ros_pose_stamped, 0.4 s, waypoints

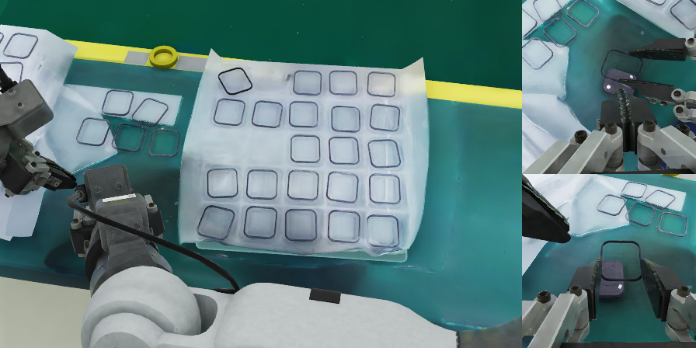R 702 136 28, 84 5 -53, 6 -100 0, 36. L 702 178 66, 24 -49 -84, -90 -44 0, 0. Camera 105 85 797, 61 -12 -78, -20 -98 0
right_pose: {position: {x: 0.7025, y: 0.1360, z: 0.0276}, orientation: {x: -0.876, y: -0.028, z: -0.482, w: 0.014}}
right_gripper: {position: 0.0355}
left_pose: {position: {x: 0.7019, y: 0.1781, z: 0.0656}, orientation: {x: 0.814, y: -0.508, z: 0.239, w: 0.151}}
left_gripper: {position: 0.0000}

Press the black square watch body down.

right_pose: {position: {x: 0.6945, y: 0.1488, z: 0.0145}, orientation: {x: -0.873, y: -0.036, z: -0.486, w: 0.017}}
right_gripper: {position: 0.0251}
left_pose: {position: {x: 0.7111, y: 0.1694, z: 0.0446}, orientation: {x: 0.816, y: -0.505, z: 0.239, w: 0.151}}
